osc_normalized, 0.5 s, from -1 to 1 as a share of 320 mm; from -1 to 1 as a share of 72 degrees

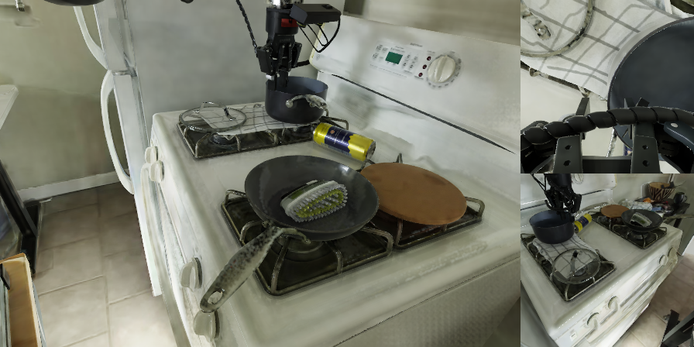R 716 221 144, -1 0 -100, 98 21 -1, 39. Camera 234 -362 354, 51 68 -53, 81 -58 4

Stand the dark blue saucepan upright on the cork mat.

[0.000, 0.000, -0.065, 0.000, 0.000, 0.000, 0.23]
